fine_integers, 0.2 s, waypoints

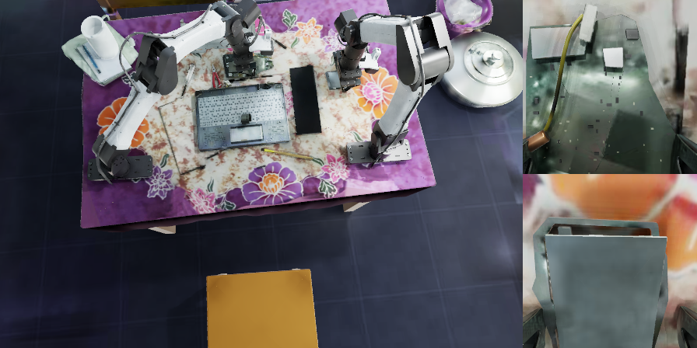R 276 -332 15, 0 0 -100, -100 -8 0, 85. L 355 -24 18, 0 -30 -95, -100 -2 0, 84. Camera -312 -16 987, 26 -2 -96, -7 -100 0
27574,-33244,1525,23056,-21294,-18,8452,35539,-2352,1846,20704,-20375,3194,8393

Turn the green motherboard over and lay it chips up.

27667,-32957,1453,23227,-21295,-183,8384,35242,-1987,1158,20744,-20381,2975,7302
